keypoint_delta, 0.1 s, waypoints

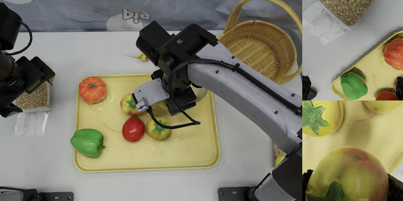R 59 594 209, 0 100 0, -42 0 91, 69. L -280 550 200, 1 100 0, 67 0 74, 93. Camera 721, 1 95 32, 100 -1 0

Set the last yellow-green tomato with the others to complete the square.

R476512511522498516485501479 L501500500502500503495499497
